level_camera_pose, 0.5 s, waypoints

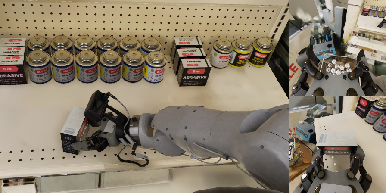R -105 666 508, -92 34 18, 20 0 98, 90. L -359 525 -109, -46 27 85, 88 0 48, 121. Camera 706, 7 72 69, 100 -9 0
R474666377408534518520500598090 L410631223454527585588500548121

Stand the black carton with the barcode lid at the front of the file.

R474662377408534519520500598050
